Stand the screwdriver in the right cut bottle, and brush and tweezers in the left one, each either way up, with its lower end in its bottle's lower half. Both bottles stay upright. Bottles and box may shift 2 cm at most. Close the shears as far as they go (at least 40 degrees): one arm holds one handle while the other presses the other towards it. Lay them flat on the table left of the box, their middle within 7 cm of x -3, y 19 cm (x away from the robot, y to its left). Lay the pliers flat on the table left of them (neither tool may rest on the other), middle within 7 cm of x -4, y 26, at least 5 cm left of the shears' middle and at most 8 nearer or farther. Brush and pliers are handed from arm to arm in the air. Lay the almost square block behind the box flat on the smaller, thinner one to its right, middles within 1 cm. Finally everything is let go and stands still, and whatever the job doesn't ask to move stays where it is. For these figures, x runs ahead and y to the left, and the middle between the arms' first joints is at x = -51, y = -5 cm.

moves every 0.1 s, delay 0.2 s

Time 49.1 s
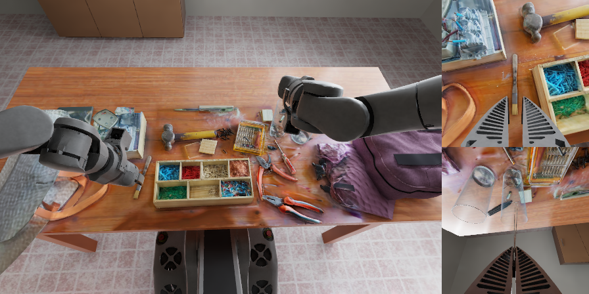C559 R561638386517560578402499522002e599536275 L441680322503598521599500485027e395547255

R501516498
R501515498
R501514498
R501513498
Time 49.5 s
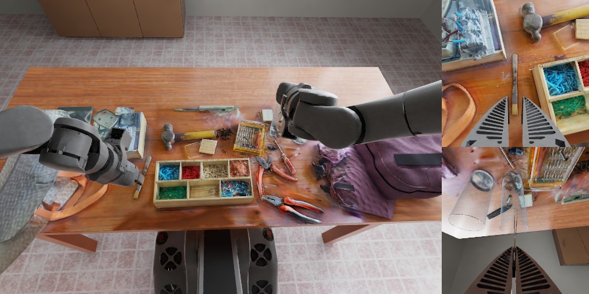C559 R561643386517560578402499522002e599539277 L441680322503598521599500485027e395547255

R501512498
R501511498
R501510498
R501510498
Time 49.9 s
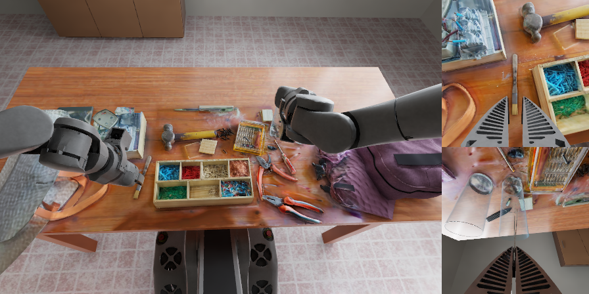C559 R561646386517560578402499522002e598541277 L441680322503598521599500485027e395547255

R501509498
R501508498
R501508498
R501508498
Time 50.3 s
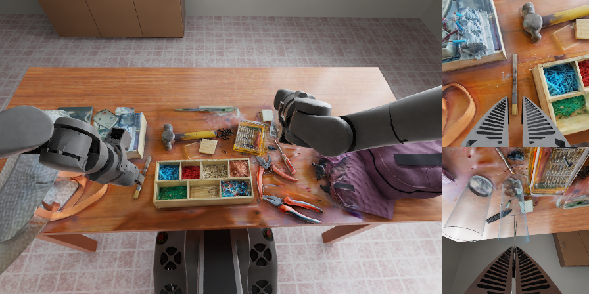C559 R561648385517560578402499522002e598543278 L441680322503598521599500485027e395547255

R502508498
R501508498
R501508498
R501508498
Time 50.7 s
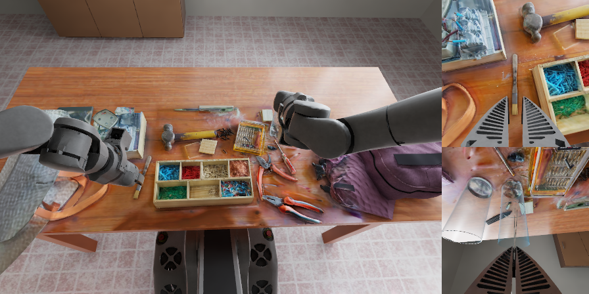C559 R561650385517560578402499522002e597544278 L441680322503598521599500485027e395547255

R501508499
R501508499
R501508498
R501506498
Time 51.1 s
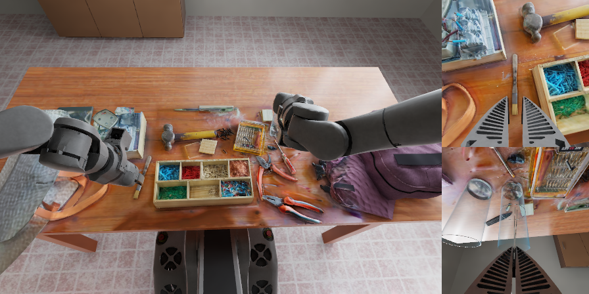C559 R561652385517561578402499522002e597545278 L441680322503598521599500485027e395547255

R501504498499500500514
R501503499500500500507
R501503498
R501503498
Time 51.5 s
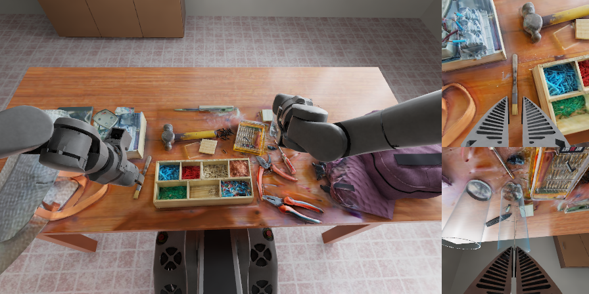C559 R561652385517560578402499522010e597546278 L441680322503598521599500485027e395547255

R501502499
hold
hold
hold
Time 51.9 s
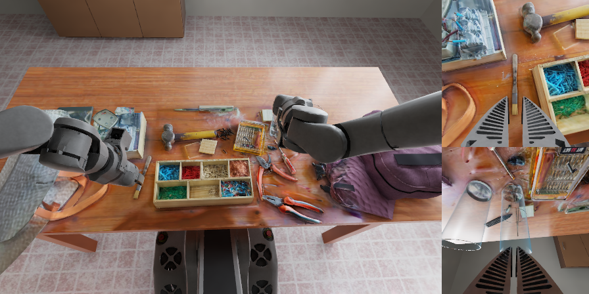C559 R561653385517560578402499522008e597545278 L441680322503598521599500485027e395547255

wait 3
R499495497
R498490494
R498484494
R498482495
R498482496
R498481496
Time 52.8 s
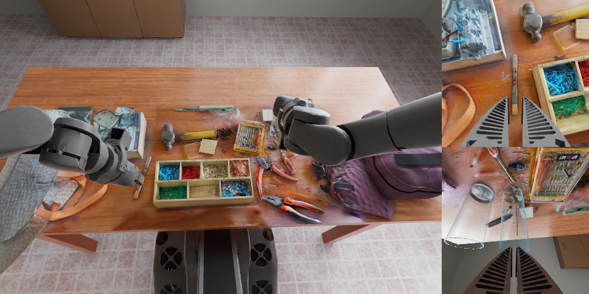C559 R560650381517561577402500522008e598543278 L441680322503598521599500485027e395547255

R500486498
R500486499499502502500
R500484499497502503500
R497481499497502504500
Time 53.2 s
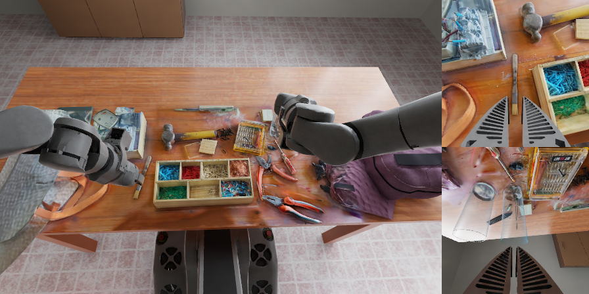C559 R561646380518562577403499523008e600539276 L441680322503598521599500485027e395547255

R496480500498502504524
R495480500498501504524
R496486500498500502514
R496492501
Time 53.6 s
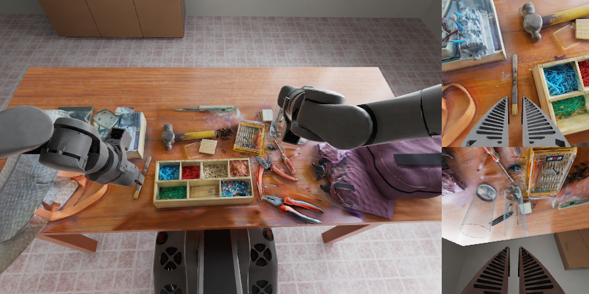C559 R561640379517566573404496526029e602536274 L441680322503598521599500485027e395547255

R496495502
R497495502
R496495502
R496496502
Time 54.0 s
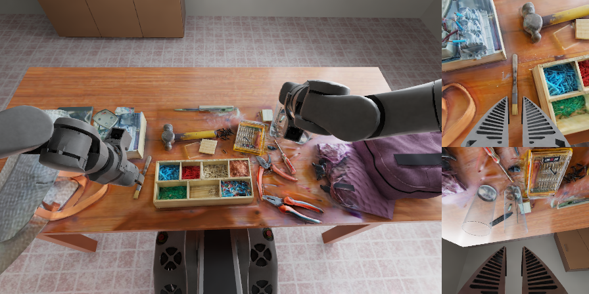C559 R561640378517567573403496526031e602534273 L441680322503598521599500485027e395547255

R498497501
R499498501
hold
hold
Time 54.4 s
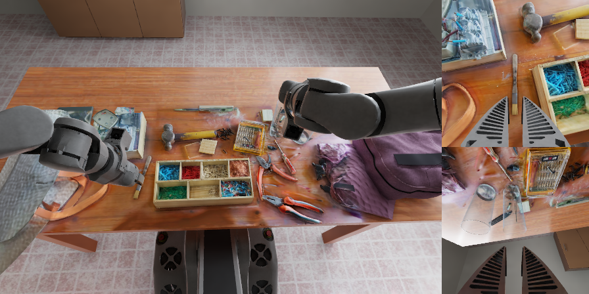C559 R560639379516567573403496526031e602534273 L441680322503598521599500485027e395547256

hold
L500508500
L499515500
L499517500
L499514499
L499511500
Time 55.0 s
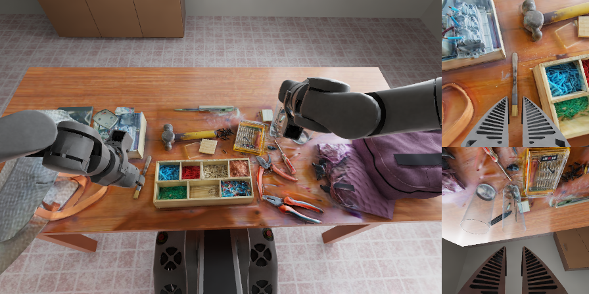C559 R560638379516567573403495526031e602534273 L441684322503598521599500485027e395548256

L499508500
L499507501
L499507501
L499505501
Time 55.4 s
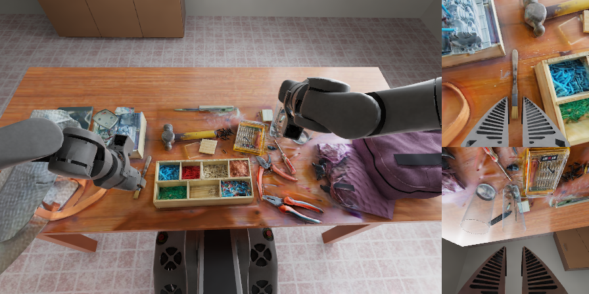C559 R560638379516567573403495526031e602534273 L441687321503598520599500485027e396550257

L499504501
L499504501
L500503501
L500503501
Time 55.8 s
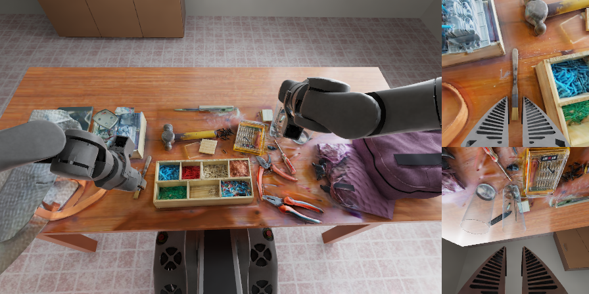C559 R560638379516567573403495526031e602534273 L441688321503598520599500485027e396551258

L499503501
L499503501
L499503501
L499503501
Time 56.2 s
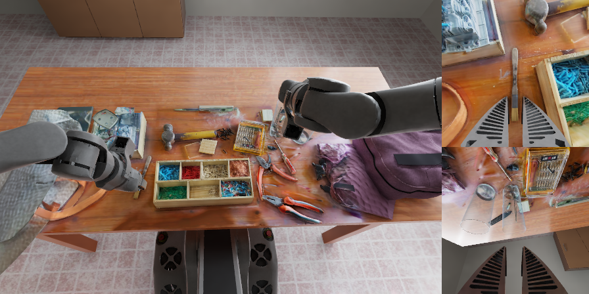C559 R560638379516567573403495526031e602534273 L441689321503598520599500485027e396551258

L499502501500500500494
L500501501500500499494
L499501501500500500488
L498501500500500500489
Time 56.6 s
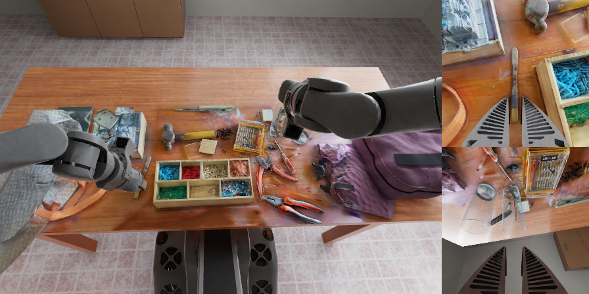C559 R560638379516567573403495526031e602534273 L442690322504598520599499485020e397551258

L499501500500500500492
L499501500500500500494
L499501500500500500495
L499500500500500500495
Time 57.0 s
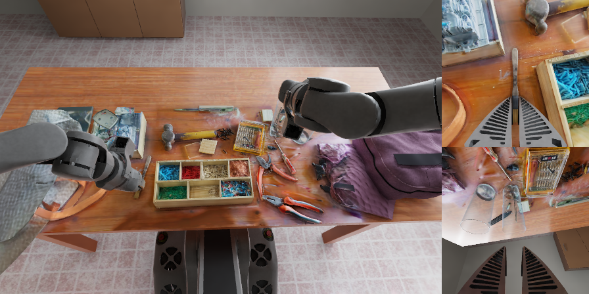C559 R560638379516567573403495526031e602534273 L441690322504598521599499485011e397551258

L500500499500500500504
L500501499
L500501500
L500500500
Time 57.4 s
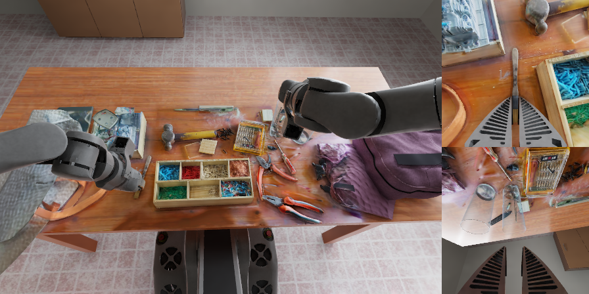C559 R560638379516567573403495526031e602534273 L441690322504598521599499485011e396551258

L500479500
L501458500500501500500
L516451506505506499500
L528456513509510499500
L533469513510512499500
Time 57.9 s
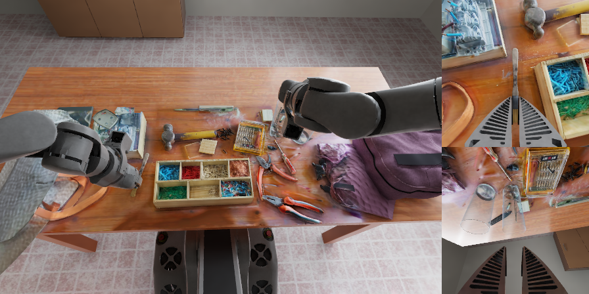C559 R560638379516567573403495526031e602534273 L443678322504597522598500482011e395547255

L534478514510512499500
L527487510507509499500
L528487510507509499500
L533484512509511499500e500504501
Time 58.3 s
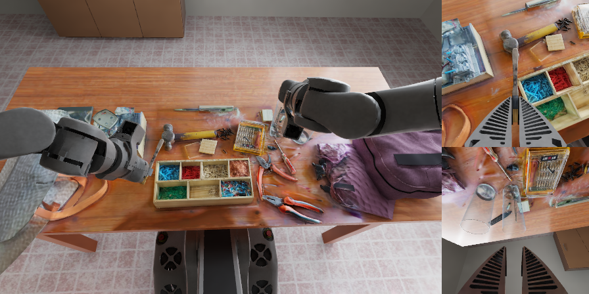C559 R560638379516567573403495526031e602534273 L453670327508594533595503468011e394544254

L528487509507509498500e499505500
L526493503506509499500
L530488508508511499500
L528487508507509499500
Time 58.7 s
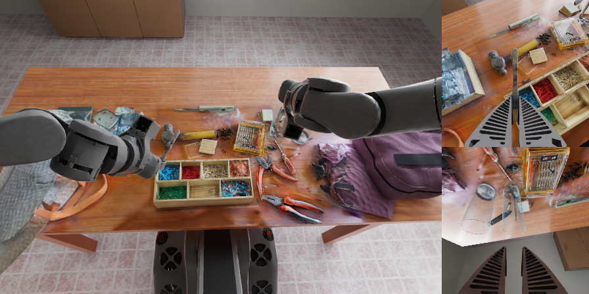C559 R560638379516567573403495526031e602534273 L463665332513590542590508457011e395545255

L527487508507509499500
L533485511509512499500
L528488508507509498500
L529488507507509498500
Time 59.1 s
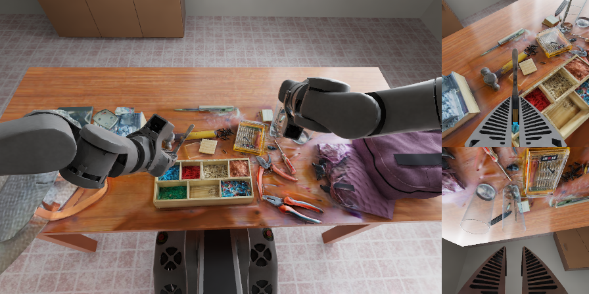C559 R560638379516567573403495526031e602534273 L473660337520585550582513445011e396545256

L533485510509511499500
L528487507507509499500
L528488506506509499500e502507503
L529486508507510499500e502508503
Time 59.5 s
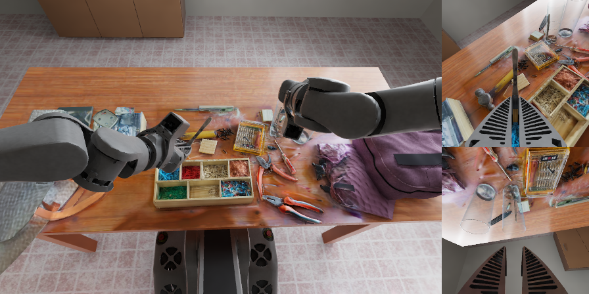C559 R560638379516567573403495526031e602534273 L483656341526579555575519437011e397546258

L525494502505509499500
L515496500503505499500
L514493502503505499500
L516492504504505499500
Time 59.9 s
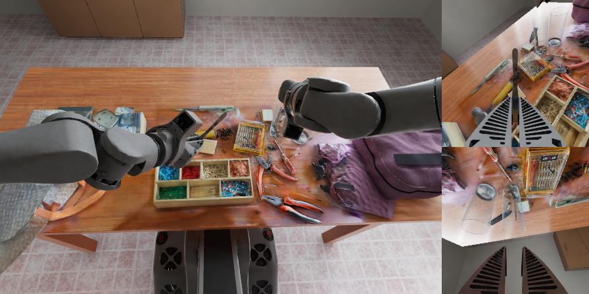C559 R560638379516567573403495526031e602534273 L491653344533574558568524431011e398548260

L515492504504505499500
L513494503503504499500
L510496502502503499500
L508497501
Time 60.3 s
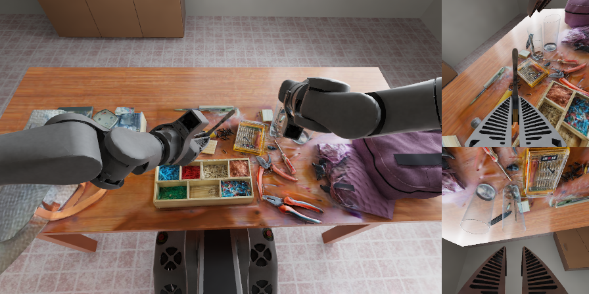C559 R560638379516567573403495526031e602534273 L495650346537571560564527428011e399548260

L507497501501502500500
L507496502
L506496502502502500500
L506496502502502499500
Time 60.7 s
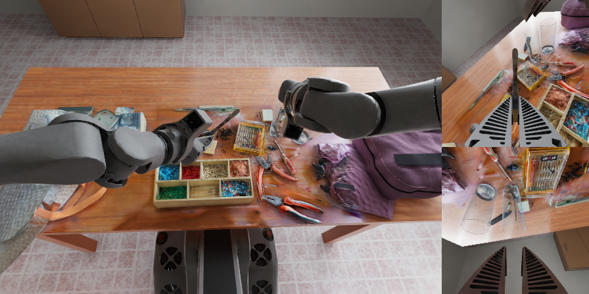C559 R560638379516567573403495526031e602534273 L498650347538571560562528427011e400549261

L506497500
L504499499
L502499499
L502499499
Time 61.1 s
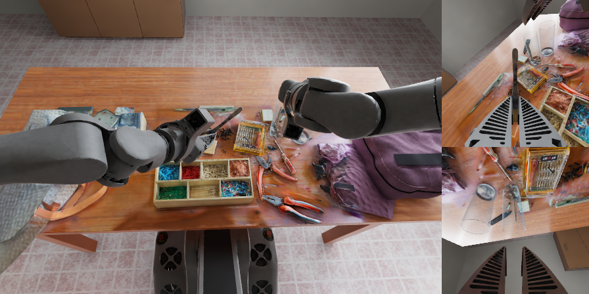C559 R560638379516567573403495526031e602534273 L499649347539569560561529427011e400549261

L502499500
L502499500
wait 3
R501501499500502501500e500501501
R504504498497505502500e499503502
R507508497494509504500e498506503
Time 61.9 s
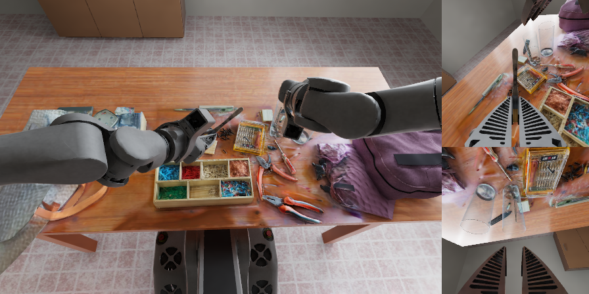C559 R560638379516567573404495526031e602534273 L499649347540569560561529426011e400549261

R507514492490512507500e498508504
R503517486487514510500e497510504
R494517481484515513500e497511505
R483515477482515516500e496512506
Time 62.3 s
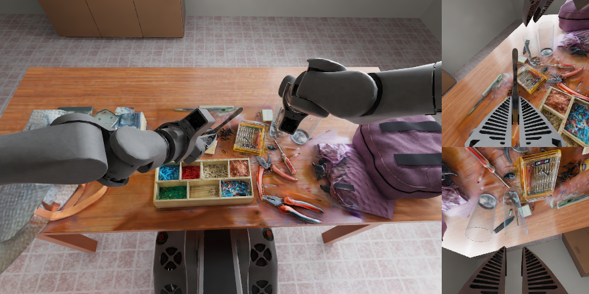C559 R561641376520577561410490542031e601536275 L499649347540569560561529426011e400549261

R470510475482514519500e496513506
R458503474482512522500e496513505
R450494475482510524500e497512504
R446485479484507524500e497511504
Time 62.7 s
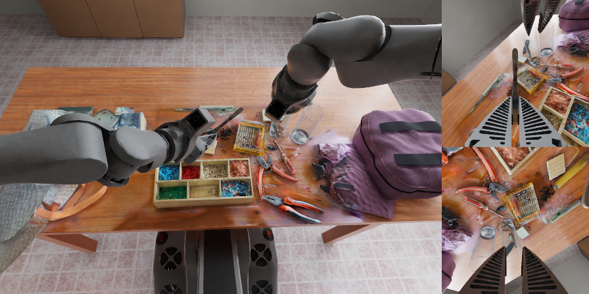C559 R547643366506593535424481562031e599540276 L499649347540569560561529426011e400549261

R448478484487505522500e497509503
R456476487490503519500e498508502
R467479491493502515500e500506501
R482489495496501509500e500505501
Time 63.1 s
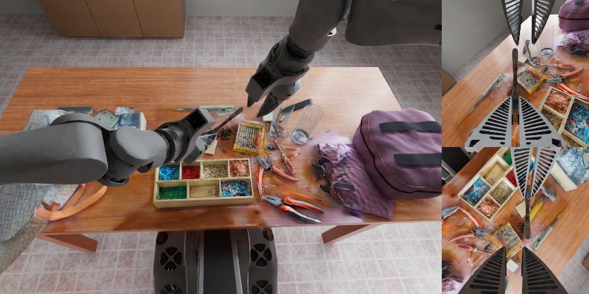C559 R525633359477596517437472572031e598543278 L499649347540569560561529426011e400549261

R494498497498500503500e500503500
R500502497
R500503497
R500503498
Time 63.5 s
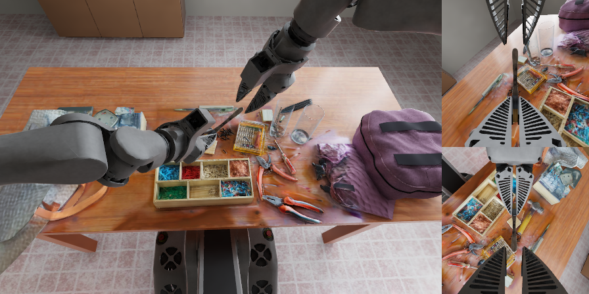C559 R521629358470594514440470574031e598544278 L499649347540569560561529426011e400549261

R500503498
R500503497
R499502498
hold
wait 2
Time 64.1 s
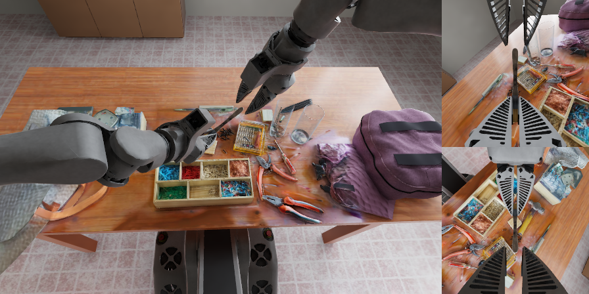C559 R521630357470594513439470574031e598544278 L499649347540569560561529426011e400549261

hold
R499503501
R498506501
R498508501
R498507502
R499507503
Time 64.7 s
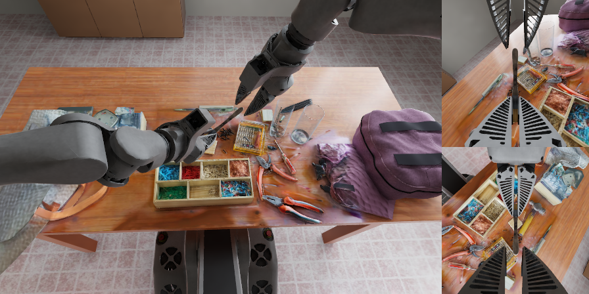C559 R520632357470594513439471574031e597545278 L499649347540569560561529426011e400549261

R500507503
R500507503
R500506502e498496501
R500505502e498495500
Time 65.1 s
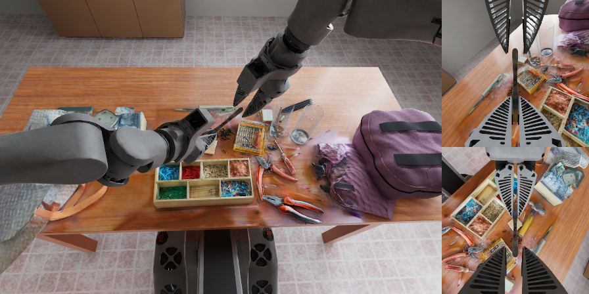C559 R519634358469594513440470574031e596546279 L499649347540569560561529426011e400549261

R500502503
R500502503
R501504501
R501506501
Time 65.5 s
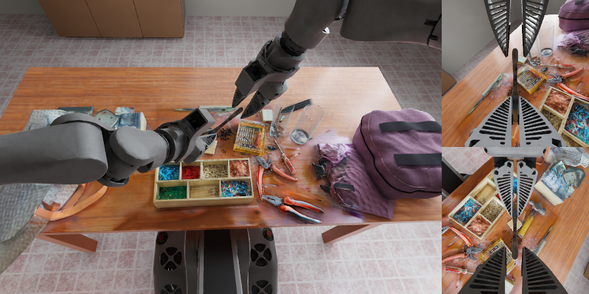C559 R518635358469594513440470574031e595545279 L499649347540569560561529426011e400549261

R501507501
R501507501
R501507500
R501507501
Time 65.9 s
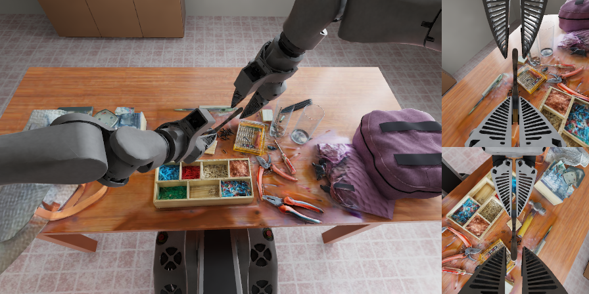C559 R518636358469594513440470574031e595546280 L499649347540569560561529426011e400549261

R502507501
R503505501500500500469
R503503500500500500469
R503503501500500499487
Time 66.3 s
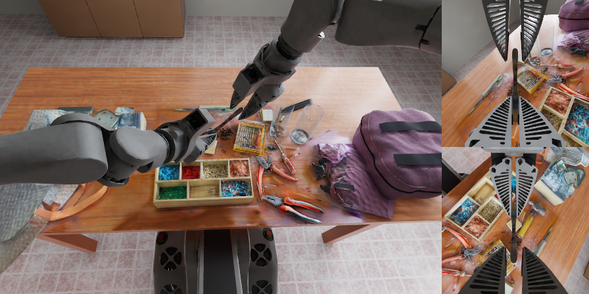C559 R517638358469594513440470574013e594547280 L499649347540569560561529426011e400549261

R503503501500500499488
R503503500500500499488
R503502500
R503502500
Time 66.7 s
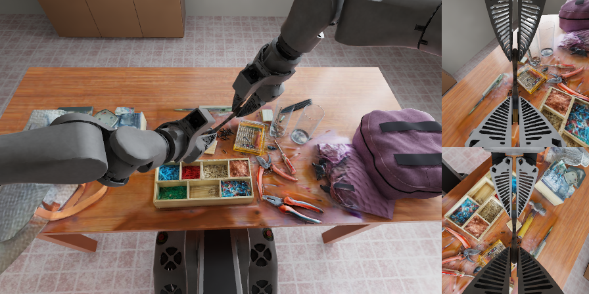C559 R517638358469594513440470574012e594547280 L499649347540569560561529426011e400549261

R502501501
R502501501
R502501500
hold
L500500500500501501518
L500500500500501501518
L499500500500500500512
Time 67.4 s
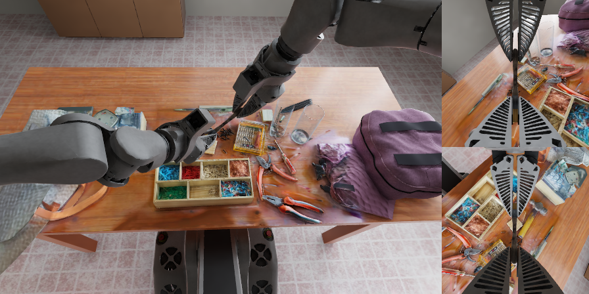C559 R518639359470595513439471574012e594547280 L500649347540569560561529426016e400549261

R498498500
R498498500
R498498500
R498498500
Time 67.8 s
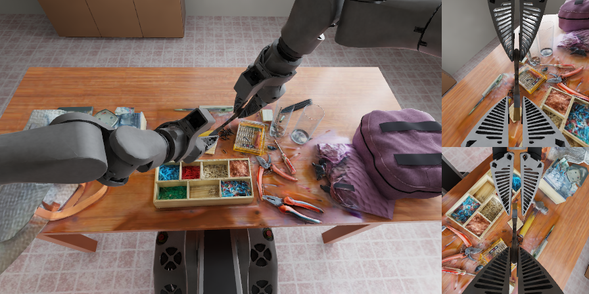C559 R518639359470595513439471574012e594547280 L499649347540569560561529426027e399548260

R498498500 L492486485499500501500
R498499500 L484473471498501502500
L485476465494502504500
L490486465490503507500
L496493473492503506500
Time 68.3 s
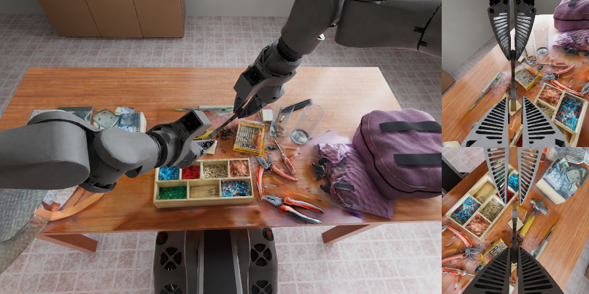C559 R518639358470595513439471574012e594547280 L496643338539573556559527424027e396544257

L499495473492504507524e506488504
L499498465488504508524
L497500476491503507513
L498497478492503507500
